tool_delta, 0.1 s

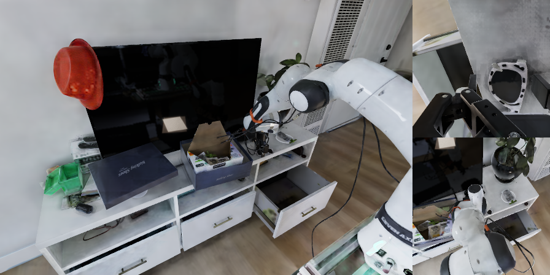R 334 725 985, 8 100 2, -22 0 98, 66. Camera 1229, 0 53 85, 100 -1 0

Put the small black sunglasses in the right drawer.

R500500500500500500497
